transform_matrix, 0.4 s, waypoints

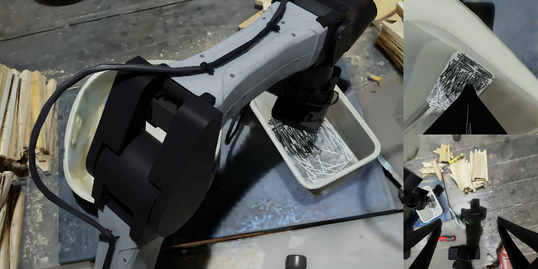R 272 -268 316, 48 2 -88, 2 -100 -1, 98. L 342 -17 50, 3 4 -100, 93 -38 1, 3. Camera 0 0 719, 42 19 -89, 7 -98 -17
right matrix: 0.877 0.018 0.480 0.272 0.010 -1.000 0.019 -0.268 0.480 -0.012 -0.877 0.316; gripper: 0.098
left matrix: 0.378 0.925 0.027 0.342 0.925 -0.379 0.036 -0.017 0.043 0.012 -0.999 0.050; gripper: 0.003

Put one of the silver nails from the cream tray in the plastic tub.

right matrix: 0.877 0.018 0.481 0.272 0.010 -1.000 0.019 -0.268 0.481 -0.012 -0.877 0.316
left matrix: 0.376 0.927 0.008 0.337 0.925 -0.376 0.056 -0.013 0.055 -0.014 -0.998 0.048; gripper: 0.000
